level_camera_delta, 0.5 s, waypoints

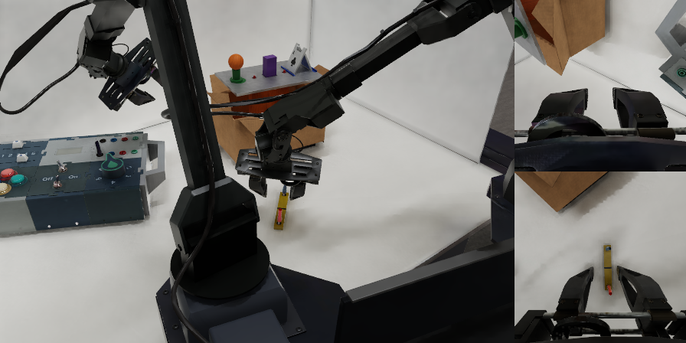R 43 534 719, 5 92 39, 98 2 -18, 44. L -213 398 894, 31 65 70, -67 67 -32, 29. Camera 586, 0 56 83, 100 0 0

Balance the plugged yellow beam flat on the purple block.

R507505497501499497499 L500500500500500500499
